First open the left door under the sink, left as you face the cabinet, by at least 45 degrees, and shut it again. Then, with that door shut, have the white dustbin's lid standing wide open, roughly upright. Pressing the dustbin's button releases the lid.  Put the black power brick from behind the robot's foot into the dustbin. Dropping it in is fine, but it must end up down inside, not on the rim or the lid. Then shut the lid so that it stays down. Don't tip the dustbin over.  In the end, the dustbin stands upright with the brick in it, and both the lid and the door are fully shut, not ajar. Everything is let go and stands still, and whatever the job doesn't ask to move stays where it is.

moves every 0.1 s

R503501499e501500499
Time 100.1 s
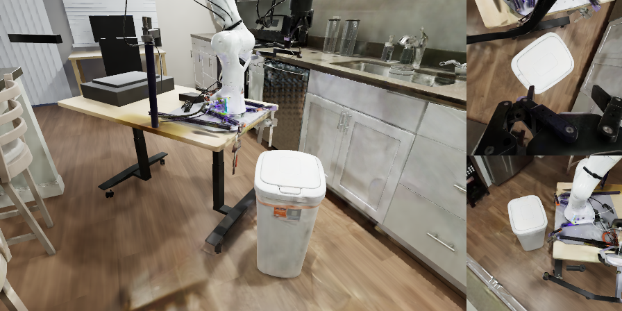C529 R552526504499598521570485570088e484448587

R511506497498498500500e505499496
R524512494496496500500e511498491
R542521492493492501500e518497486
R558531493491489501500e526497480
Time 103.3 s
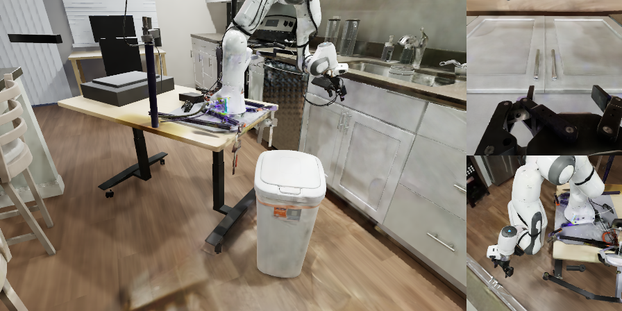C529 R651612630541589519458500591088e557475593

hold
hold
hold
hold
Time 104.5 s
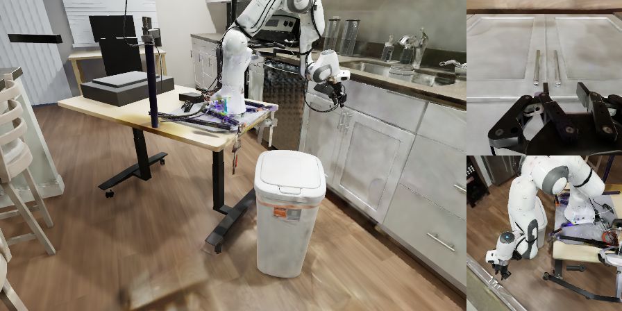C529 R656621631541589519458500591049e563484595

R527544514500500499487
R529545514
R524535512
R520528510
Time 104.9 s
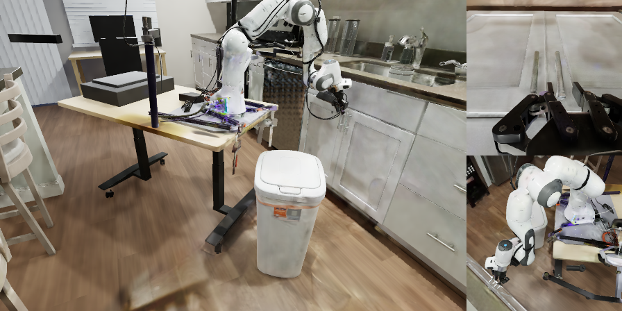C529 R663635635541589519458499591036e570497597

R516520508
R511512505
R507506504
R504502502
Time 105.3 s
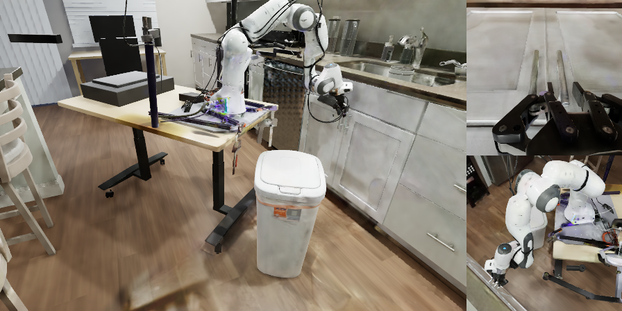C529 R666639636542589520458499591036e572502598

R502500502
hold
hold
hold
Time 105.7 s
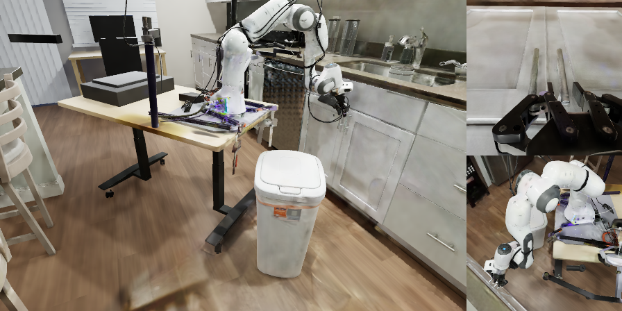C529 R666638636542589520458500591036e572502598

hold
R499501500499501501465
R499501499499500501465
R499501499500500501467
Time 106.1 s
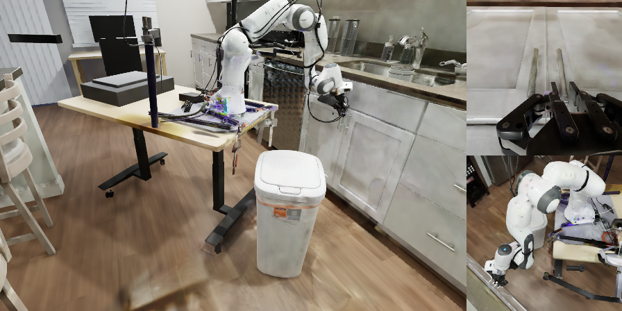C529 R666639636542589519458500591019e571502600

R499501499500500501477
R499500500500500501486
R499500500500500501487
R499500500500500501487
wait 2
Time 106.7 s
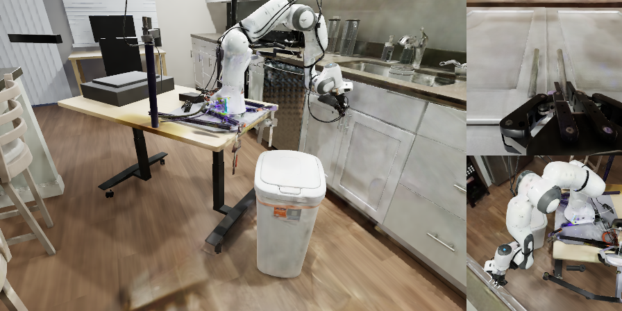C529 R666639636542589519458500591014e571502600

hold
hold
R486500496500503502490
R472500491499507504490
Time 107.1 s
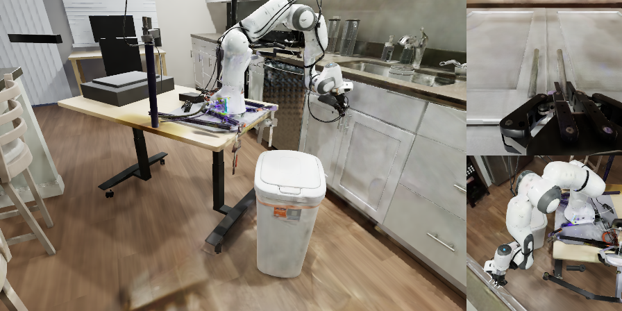C529 R666639636541589518459500591014e571502600

R458501488498511505490
R446501485497514506490
R439501484497516507490
R450500488498512505490
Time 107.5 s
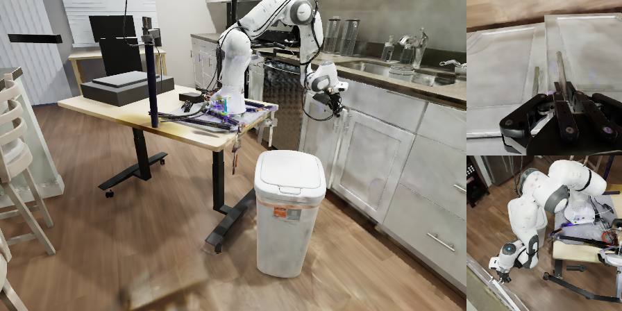C529 R656639633538592512471500596014e567496606

R448500490499511505490
R446500492499512504490
R441500492499513505490
R452500494499510503490
